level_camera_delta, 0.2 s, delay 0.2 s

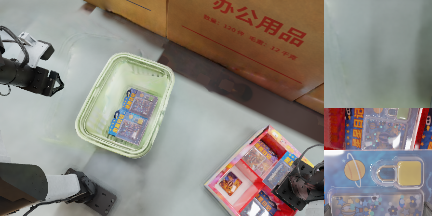R 356 619 3, 21 97 11, -64 22 -74, 67. L -334 545 278, 12 94 31, 95 -1 -32, 82. Camera 783, 0 94 34, 100 0 0

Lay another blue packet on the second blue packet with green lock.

R533497493507514501490 L500500500500500500501
